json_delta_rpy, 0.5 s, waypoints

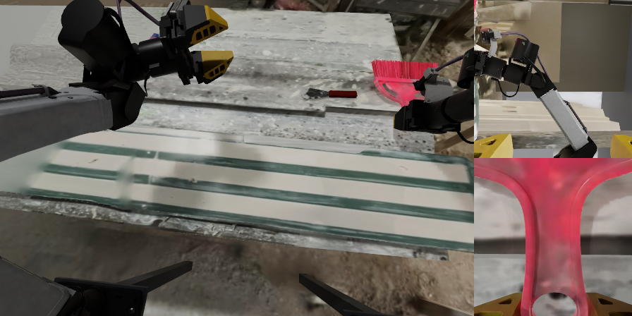R 471 -398 20, 32 0 -95, -3 -100 -1, 29. L 455 58 263, 26 -96 7, 2 8 100, 49. Camera 150 -3 513, 37 7 -93, 9 -100 -5

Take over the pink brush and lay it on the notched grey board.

{"right": {"position": {"x": -9.0, "y": -3.7, "z": -10.0}, "rotation": {"roll": 0.5, "pitch": 1.7, "yaw": -0.6}, "grip": 0.00}, "left": {"position": {"x": -0.3, "y": -0.1, "z": -0.1}, "grip": 0.53}}
